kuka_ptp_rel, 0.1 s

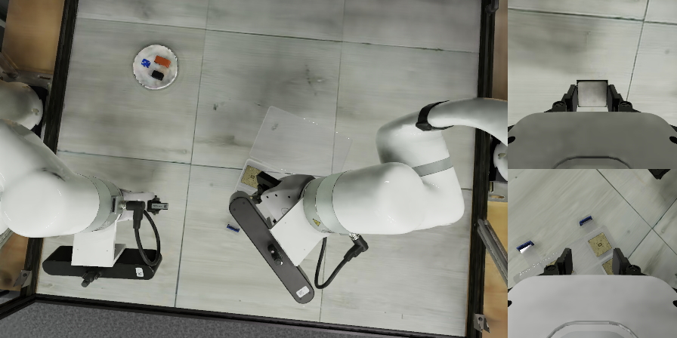R joints 12 14 5 44 -7 1 -23, -156 -13 105, -15 44 -88, 73 65 21, 53. L joints -27 -5 -3 23 -6 22 62, -171 227 58, -4 -8 -100, 7 -99 8, 40. Camera -123 13 708, 7 1 -100, 10 -100 0

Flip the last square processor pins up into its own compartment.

R: PTP_REL {A1 0.49, A2 -0.67, A3 -1.11, A4 -3.40, A5 4.24, A6 -9.51, A7 3.12}
R: GRIP(53.8)
L: PTP_REL {A1 1.37, A2 -2.20, A3 1.59, A4 -1.44, A5 -0.28, A6 -4.12, A7 0.57}
L: GRIP(28.5)
